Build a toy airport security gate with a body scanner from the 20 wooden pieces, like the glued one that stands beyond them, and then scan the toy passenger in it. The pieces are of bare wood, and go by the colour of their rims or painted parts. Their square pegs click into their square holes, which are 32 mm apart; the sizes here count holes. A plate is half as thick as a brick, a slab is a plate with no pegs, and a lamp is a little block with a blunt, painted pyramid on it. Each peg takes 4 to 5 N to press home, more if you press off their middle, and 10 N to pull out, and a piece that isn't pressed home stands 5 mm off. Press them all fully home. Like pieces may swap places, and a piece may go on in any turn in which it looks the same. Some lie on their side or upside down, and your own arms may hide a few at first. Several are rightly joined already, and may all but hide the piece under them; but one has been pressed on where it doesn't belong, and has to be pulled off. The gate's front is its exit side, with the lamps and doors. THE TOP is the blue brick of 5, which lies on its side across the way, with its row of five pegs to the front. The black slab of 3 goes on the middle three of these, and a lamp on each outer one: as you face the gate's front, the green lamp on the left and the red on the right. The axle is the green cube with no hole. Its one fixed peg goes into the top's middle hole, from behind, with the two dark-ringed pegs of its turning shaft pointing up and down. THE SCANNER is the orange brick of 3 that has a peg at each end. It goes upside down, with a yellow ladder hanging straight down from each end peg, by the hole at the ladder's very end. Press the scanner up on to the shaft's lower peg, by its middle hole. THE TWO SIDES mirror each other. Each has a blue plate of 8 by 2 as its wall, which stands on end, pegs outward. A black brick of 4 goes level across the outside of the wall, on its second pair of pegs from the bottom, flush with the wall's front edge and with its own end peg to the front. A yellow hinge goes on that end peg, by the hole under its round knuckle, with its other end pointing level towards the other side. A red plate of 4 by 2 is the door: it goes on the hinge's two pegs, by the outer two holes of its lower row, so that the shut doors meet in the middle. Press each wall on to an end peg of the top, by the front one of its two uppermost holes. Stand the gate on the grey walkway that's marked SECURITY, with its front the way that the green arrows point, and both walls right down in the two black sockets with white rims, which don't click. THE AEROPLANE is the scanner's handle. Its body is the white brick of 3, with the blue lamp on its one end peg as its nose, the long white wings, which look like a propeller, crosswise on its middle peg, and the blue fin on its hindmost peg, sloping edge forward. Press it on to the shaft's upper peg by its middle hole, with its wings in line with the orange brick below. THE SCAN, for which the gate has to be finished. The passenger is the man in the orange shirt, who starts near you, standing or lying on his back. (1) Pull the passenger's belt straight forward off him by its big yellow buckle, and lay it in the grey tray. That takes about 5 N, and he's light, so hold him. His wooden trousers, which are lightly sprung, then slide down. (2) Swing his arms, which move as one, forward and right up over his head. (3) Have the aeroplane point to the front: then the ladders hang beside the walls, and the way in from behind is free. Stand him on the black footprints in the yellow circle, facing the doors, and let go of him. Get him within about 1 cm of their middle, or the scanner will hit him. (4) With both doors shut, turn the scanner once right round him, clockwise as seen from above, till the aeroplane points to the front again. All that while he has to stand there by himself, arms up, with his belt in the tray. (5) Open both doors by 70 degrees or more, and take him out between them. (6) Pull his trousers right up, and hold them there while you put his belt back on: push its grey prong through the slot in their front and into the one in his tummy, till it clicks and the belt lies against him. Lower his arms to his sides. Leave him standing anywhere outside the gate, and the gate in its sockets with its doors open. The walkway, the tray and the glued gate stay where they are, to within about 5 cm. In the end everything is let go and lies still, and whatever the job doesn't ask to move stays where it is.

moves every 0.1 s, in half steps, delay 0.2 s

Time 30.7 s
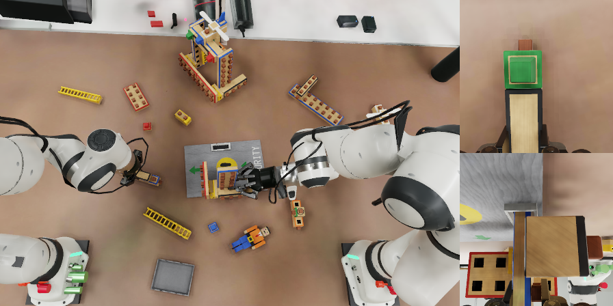C569 R511758314408538492509500400028e599622285 L424769328501600502529498596031e378611269

hold
L499502497497502510490
L499502497493500517490
L501500503499500511490
L502500505510500499490
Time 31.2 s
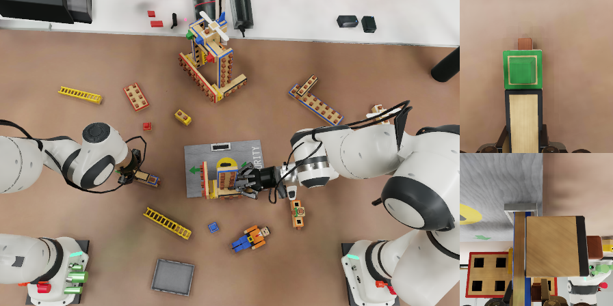C569 R511758314408538492509500400028e599622285 L424769327500600494530506595031e378611270

L496502500511500497490
L499498502507500499490
L505494507
L500498504
L496502498
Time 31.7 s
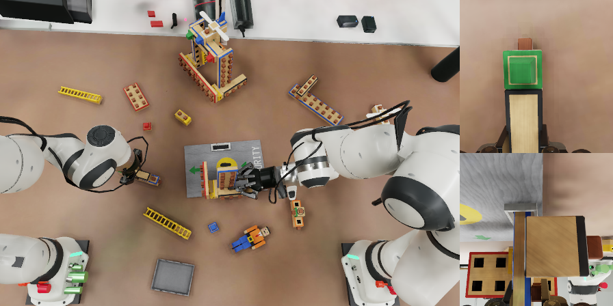C569 R511758314408538492509500400028e599622285 L425768329501600499530500595031e378611270

hold
hold
hold
L497502496
L495504493497500501490
L497502494
